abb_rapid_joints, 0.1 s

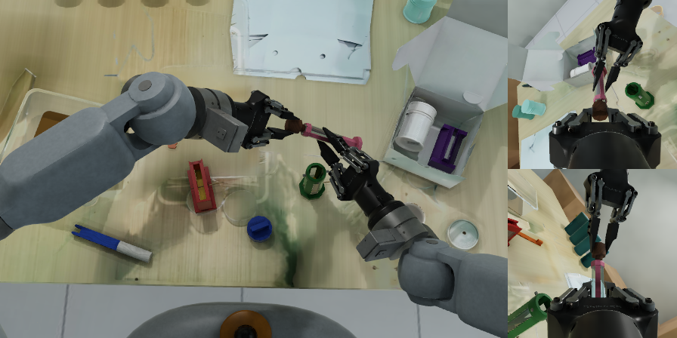R joints 1 27 -88 107 16 3 39, 519 -127 172, 82 54 -18, 45 -43 78, 20. L joints 1 -54 42 -96 -3 13 50, 527 -71 203, 23 -65 -73, -76 35 -55, 25. Camera 91 -19 1251, 32 1 -95, 3 -100 0
T_ROB_R: MoveAbsJ [1.0,27.2,-88.4,107.3,15.5,3.3,39.4], vmax, fine, tool0;
T_ROB_R: g_MoveTo 19.9;
T_ROB_L: MoveAbsJ [1.0,-53.9,41.9,-95.8,-3.4,13.5,50.3], vmax, fine, tool0;
T_ROB_L: g_MoveTo 25.1;

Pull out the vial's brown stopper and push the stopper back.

T_ROB_R: MoveAbsJ [1.0,27.2,-88.4,107.5,15.4,3.4,39.4], vmax, fine, tool0;
T_ROB_R: g_MoveTo 0.0;
T_ROB_L: MoveAbsJ [1.2,-54.6,42.2,-95.5,-3.2,13.7,50.1], vmax, fine, tool0;
T_ROB_L: g_MoveTo 0.0;
